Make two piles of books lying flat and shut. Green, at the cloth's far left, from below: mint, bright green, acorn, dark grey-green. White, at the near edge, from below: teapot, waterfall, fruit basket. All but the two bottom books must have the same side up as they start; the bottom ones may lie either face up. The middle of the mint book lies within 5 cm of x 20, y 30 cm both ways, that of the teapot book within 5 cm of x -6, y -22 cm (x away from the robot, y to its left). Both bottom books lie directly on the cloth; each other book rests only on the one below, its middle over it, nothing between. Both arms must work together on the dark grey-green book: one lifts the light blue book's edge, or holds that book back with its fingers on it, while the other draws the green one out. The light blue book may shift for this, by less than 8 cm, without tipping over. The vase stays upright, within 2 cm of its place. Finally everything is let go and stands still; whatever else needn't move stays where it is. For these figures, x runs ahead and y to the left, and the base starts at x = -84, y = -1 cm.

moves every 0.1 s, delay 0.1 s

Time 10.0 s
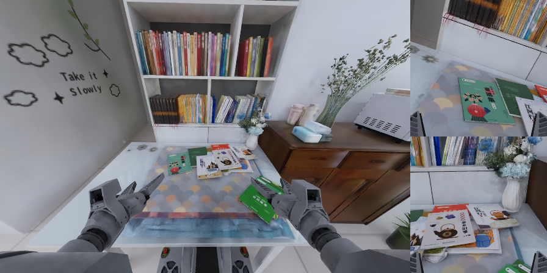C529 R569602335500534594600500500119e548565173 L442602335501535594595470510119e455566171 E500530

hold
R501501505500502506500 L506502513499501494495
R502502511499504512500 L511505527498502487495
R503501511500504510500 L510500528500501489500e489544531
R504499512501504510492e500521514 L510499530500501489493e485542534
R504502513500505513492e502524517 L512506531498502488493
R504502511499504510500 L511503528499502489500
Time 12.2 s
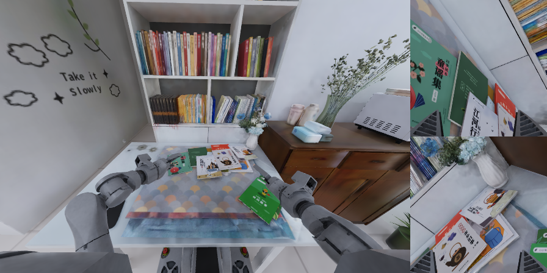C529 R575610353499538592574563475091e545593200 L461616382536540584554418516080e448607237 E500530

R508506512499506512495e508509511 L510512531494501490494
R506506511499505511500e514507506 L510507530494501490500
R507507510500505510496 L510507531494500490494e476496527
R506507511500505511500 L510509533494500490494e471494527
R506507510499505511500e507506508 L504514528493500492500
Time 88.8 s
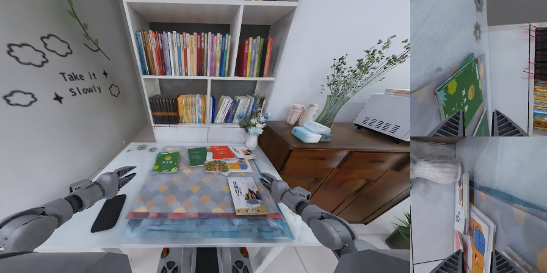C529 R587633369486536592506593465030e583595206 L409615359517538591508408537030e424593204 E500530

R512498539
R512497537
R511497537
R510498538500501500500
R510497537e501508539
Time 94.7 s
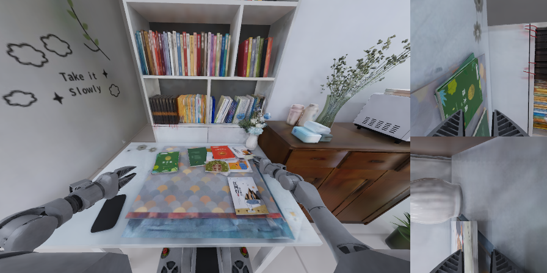C529 R600647422489537592505593463030e585600263 L409615359517538591508408537030e424593204 E500530

hold
R499501505
R498500511
R497499514
R497499514
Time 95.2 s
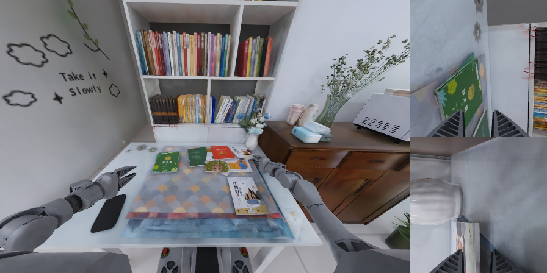C529 R600647424489538592505593463030e585600266 L409615359517538591508408537030e424593204 E500530

R497499514
R496499515
R497494509508500501487
R498489502514500502487
R498492497514500502478
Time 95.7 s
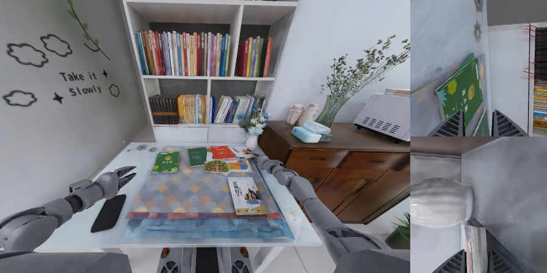C529 R600644431489530595504595470019e583598271 L409615359517538591508408537030e424593204 E500530

R497497495512500501486
R497499496507500501500
R497500498503500501500
R498499499
R498499499502500500497
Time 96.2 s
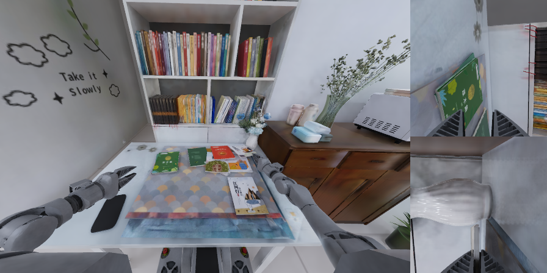C529 R600641430489516598502599484004e582599271 L409615359517538591508408537030e424593204 E500530

R498499499
R498501499
R498501499
R498501499
hold
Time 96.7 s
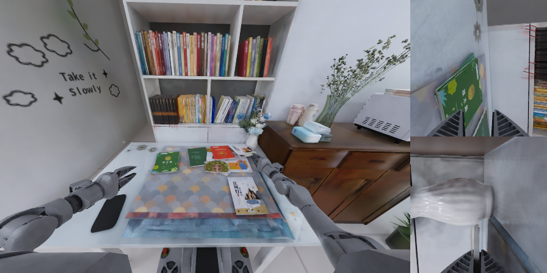C529 R599640430489515598502599485004e582599271 L409615359517538591508408537030e424593204 E500530

hold
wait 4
R501488497503500500497
R501476493507500500497
R501472486508501501497
R501477480507501501497
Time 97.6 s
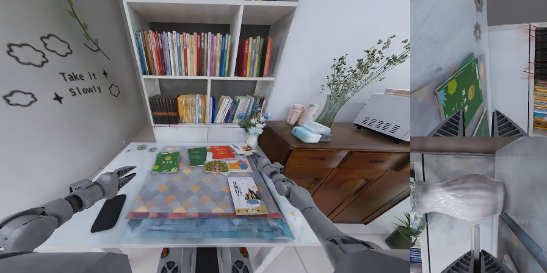C529 R598635428488509599502600491004e582600267 L409615359517538591508408537030e424593204 E500530

R496485471504502501497
R494491465502503500497
R495498474
R495503473500502501497
R495501469500503501497
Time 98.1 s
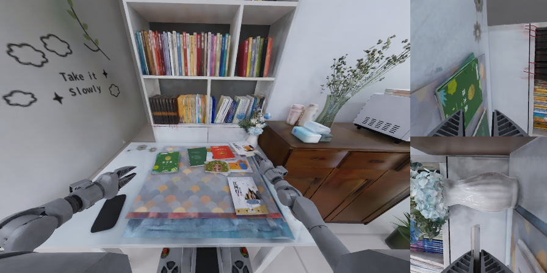C529 R596629415491503600501600497004e580604250 L409615359517538591508408537030e424593204 E500530

R492503465499503500497
R492504464499503500497
R493503463499504500497e481501462
R493504464499504500497e480499463
R492503464499504501497
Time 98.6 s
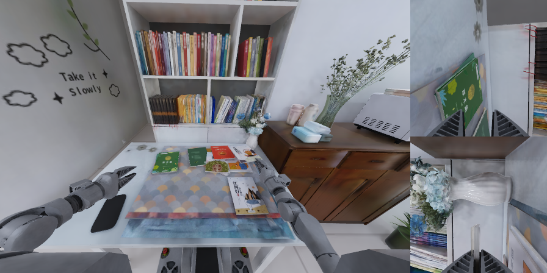C529 R591629398496503600501600497004e575605233 L409615359517538591508408537030e424593204 E500530

R492503463499503500497
R491503464499503500497
R491504463499503500497
R490503463500503501497
R491503464499503501497
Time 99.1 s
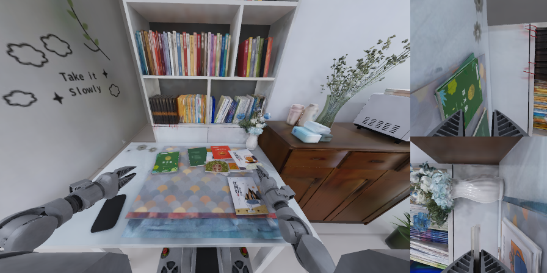C529 R587629381501504600501600496004e567602215 L409615359517538591508408537030e424593204 E500530

R490503464499503500497
R490502463499503500497e479485469
R491503464499503500497e479484471
R491503464499503501497
R490503463499503501497
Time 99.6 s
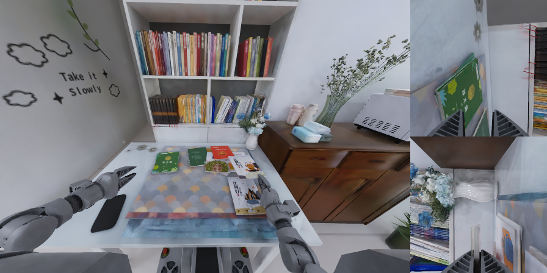C529 R582630364506504600501600496004e559595200 L409615359517538591508408537030e424593204 E500530

R491503464499504500497
R492503464499504500497
R492503464499503500497
R492503466499503500497
R492505466498503501497
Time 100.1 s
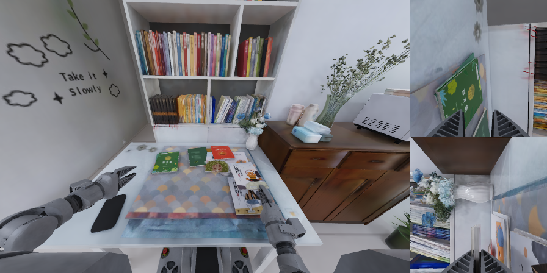C529 R577631346511505599501600495004e551585188 L409615359517538591508408537030e424593204 E500530

R492507464497503501497
R495506475
R497509480497502500497
R496511480496502500497
R496516481494501501497
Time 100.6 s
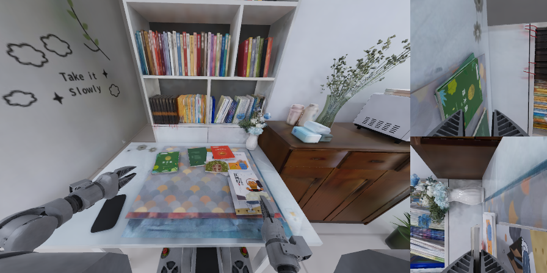C529 R573634333515510598500600490004e547576181 L409615359517538591508408537030e424593204 E500530

R498517486493500502497
R499512494492500502514
R499505500492500502511
R499506501492500501513
R499510499491500501505
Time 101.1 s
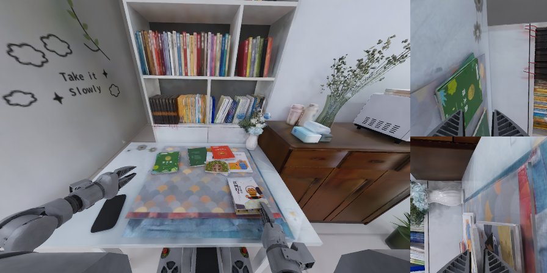C529 R573640329516522596497597478014e546572178 L409615359517538591508408537030e424593204 E500530

R500511498491500502507e507497496
R500510498492500502505e508498496
R499507494494500501505
R498503490496500500500
R498502487
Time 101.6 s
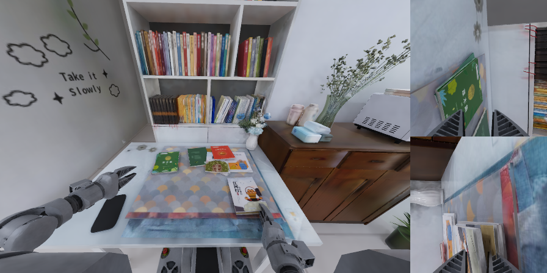C529 R572644327515534593495594466022e547570176 L409615359517538591508408537030e424593204 E500530

R498502486498500500500
R498500485498500501500
R498499485
R497493482498500500505
R495488479498500500505
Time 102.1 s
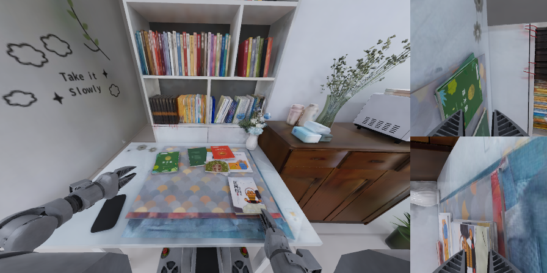C529 R572644321515537592495593463024e547563172 L409615359517538591508408537030e424593204 E500530

R497468481501500500506
R499451484503500500500
R500467490
R499491494
R499501498
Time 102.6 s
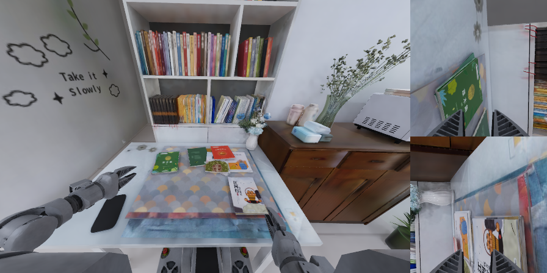C529 R571629314515535593495594466030e547550166 L409615359517538591508408537030e424593204 E500530

hold
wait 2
R494499514500497500500 L513503506500499500500
R488498527499494500500 L526507511500498500500
R484494537499492500500 L533506514500497499500
R489494526500495500500 L518502509
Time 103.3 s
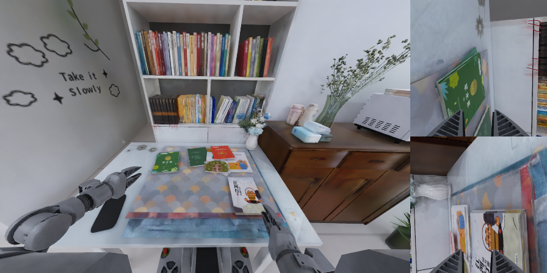C529 R568630319511537592496593463030e549554167 L416618362516539591508408538030e429595205 E500530

R489493526501495500500 L518502509
R486496531500494500500 L525507512500498500500
R484493538500493500500 L532505515500497500500
R489494526500495500500 L518501509
R489493526500495500506 L517501509e505501500
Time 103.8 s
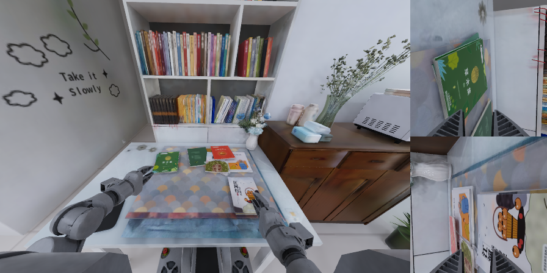C529 R562628333503539592500592461030e552567173 L428621367513540591506408539030e439599208 E500530

R486495531499494500506 L524506512500497500500e504501501
R484492539500493500500 L530508513500497500500
R490493527501495500500 L516505507
R489494526501495500500 L517505507500498500500
R486497530499494500500e502529529 L524508511500497500500e504502505
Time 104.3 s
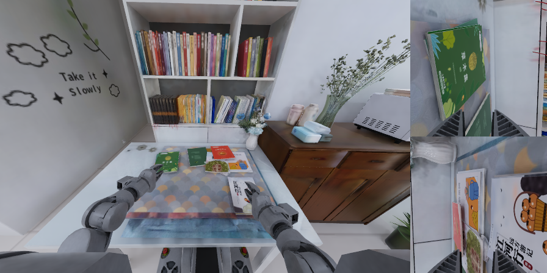C529 R556627345495540591503592460034e556580183 L440624372510540591505408539030e443600209 E500530

R484494537499493500500e503534537 L531508513e503503508
R490493526501495500500 L514508507
R490493526501495499505 L517507508499498500500
R486497530499494499505 L525507512499497500500
R483494538499494500500 L532507515500497500500e504505515
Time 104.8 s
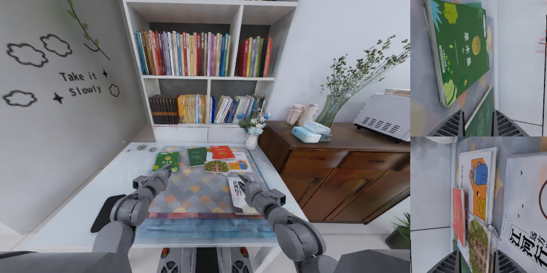C529 R550627358486543589507591458037e557592195 L452628377508541591504409540030e447602212 E500530

R490494526500496500500 L517504510e490503510
R489494525501496500500 L514505509500498501500
R485498529500495499500 L523507512500498500500
R482496536499495499500 L532508515500497499500
R486494523500496500500e497511529 L518504510500498500495e497504515
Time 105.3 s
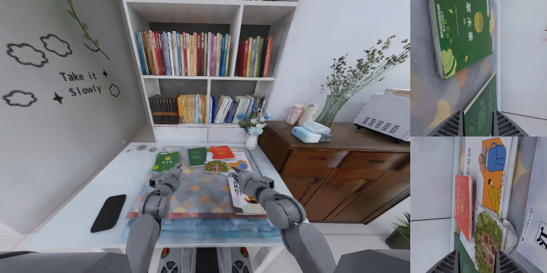C529 R544626372481544587511590457038e559601211 L466631383505541591503409541030e450604219 E500530

R486494523501497500500 L518503510500498500495e493505517
R491498515e498505518 L509504507e490504513
R487497522500497500500 L518505509
R484500528499497500500 L523508512500498500500
R488497521499498500505e499505526 L519504509e502503518
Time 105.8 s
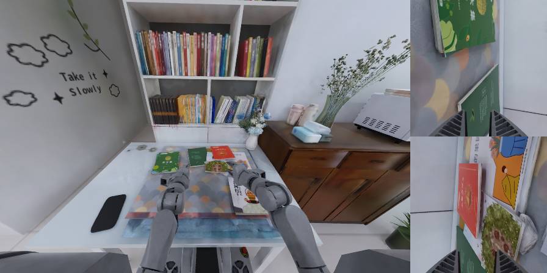C529 R538626382477545586513589457038e558604224 L475634387502541591502409541025e450605226 E500530

R487496522500498500505 L516503510500498500500e499503520
R482499528499498500500 L517508513
R480499533499497500500 L523509514500498500500
R481497534 L517507515
R479498534500498500500 L512507514e499501524
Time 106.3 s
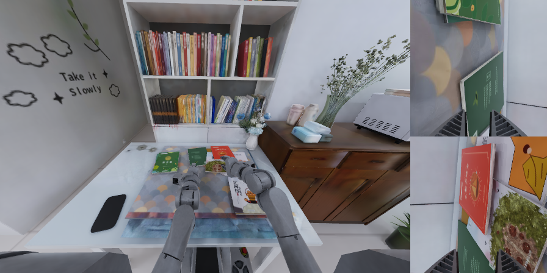C529 R530627394474547584515588455042e556606238 L486638392500542591500409542025e454606235 E500530

R479499533 L507507514e493502524
R481498533499499499500 L501508514
R479498534 L500508514
R480497534500499500500 L500508513
R480497533500498500505 L499504508e493500515
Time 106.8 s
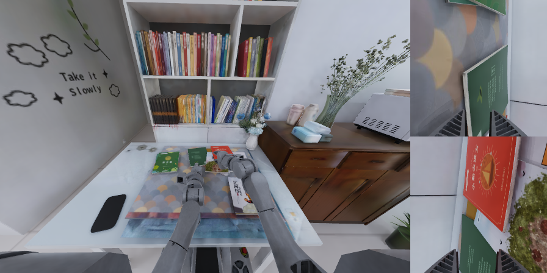C529 R520629408472549582517587454042e551605254 L489643398500542591500409542025e454607243 E500530

R479497534500498500505 L500501503e492500511
R479497533500498500500 L497499502
R479497533499499500500
R479497534499499499500
R478495534
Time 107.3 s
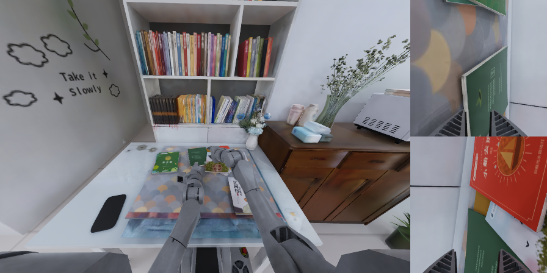C529 R510631423470551580518586452045e546600270 L488643400499541591500409541025e451607246 E500530

R478495534500498500500
R478496534 Le495500507
R478496532500498500500 Le494500507
R477499531500498500505 L498500501
R479500531499498500505
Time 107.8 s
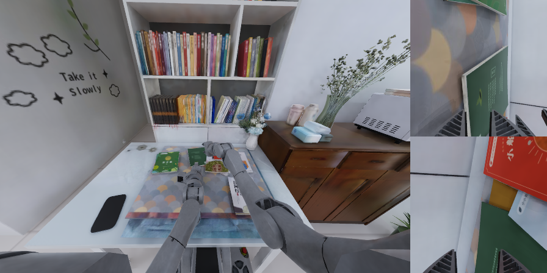C529 R500633438469553579520585451046e541591285 L488643400500541591500409541025e450607247 E500530

R485498522
R488500517
R489508513
R491506509e501488513
R495505505e503494508
